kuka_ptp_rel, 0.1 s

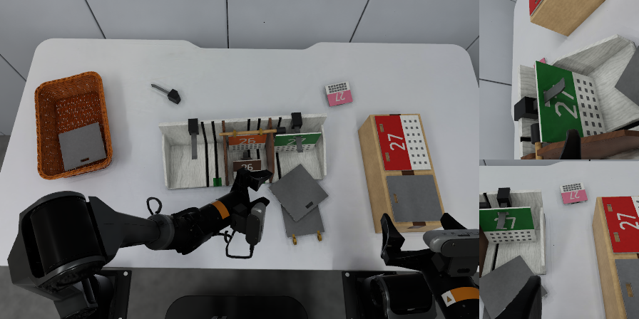R joints 4 -2 -28 -5 63 2, 113 -309 292, 87 2 -48, 1 -100 -1, 100. L joints -65 104 -32 -11 -46 70, 214 -59 148, 54 -73 -42, -58 4 -81, 70. Camera -5 3 877, 37 -1 -93, 0 -100 1

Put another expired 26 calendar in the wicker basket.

L: PTP_REL {A1 -0.42, A2 3.15, A3 -0.82, A4 -0.13, A5 -2.19, A6 3.47}
L: GRIP(93.2)
